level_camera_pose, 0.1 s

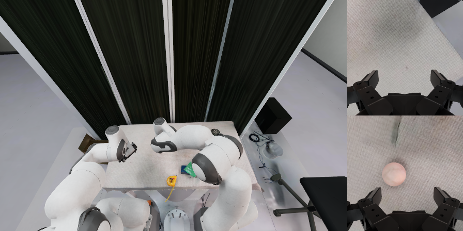R -103 991 522, 0 100 1, 41 1 -91, 85. L -332 904 401, 0 100 0, -66 0 -75, 85. Camera 1119, -2 76 65, 100 2 0
R474748381500600501541501409085 L417726350500600500434500425085

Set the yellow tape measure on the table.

R479748362500600500565500424085
